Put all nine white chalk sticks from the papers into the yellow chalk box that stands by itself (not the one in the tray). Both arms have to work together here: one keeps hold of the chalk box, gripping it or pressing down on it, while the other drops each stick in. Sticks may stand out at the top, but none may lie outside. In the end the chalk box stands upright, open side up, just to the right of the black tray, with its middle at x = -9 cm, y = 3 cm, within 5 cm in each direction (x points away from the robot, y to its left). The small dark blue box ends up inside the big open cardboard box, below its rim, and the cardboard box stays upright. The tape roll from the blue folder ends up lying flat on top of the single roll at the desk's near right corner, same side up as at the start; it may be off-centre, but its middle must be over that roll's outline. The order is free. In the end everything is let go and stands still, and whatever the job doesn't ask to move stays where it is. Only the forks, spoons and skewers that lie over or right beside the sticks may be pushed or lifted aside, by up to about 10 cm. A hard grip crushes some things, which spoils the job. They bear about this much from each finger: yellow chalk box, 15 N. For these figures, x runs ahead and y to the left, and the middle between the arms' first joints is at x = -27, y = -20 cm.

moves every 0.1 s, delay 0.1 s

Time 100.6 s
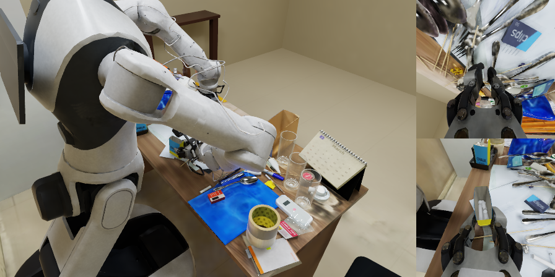C538 R468682470432538563568500573027e526601378 L502685526504600496403503476007e446564522

L483482470493491497494
L489488482496495498494
L489488481496494498494
L487485476494491496494
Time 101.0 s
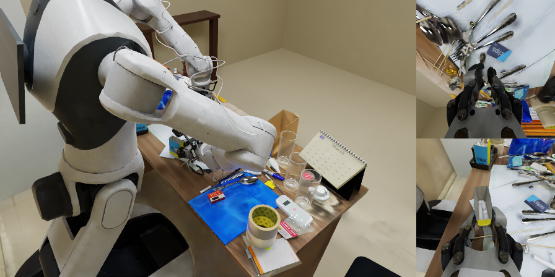C538 R468682470432538563568500573027e526601378 L496679516508599489406504465007e440555528

L483482470493491496494
L489488482496494498494
L490488481496494498494e483497512
L487485477495491497494e477497515
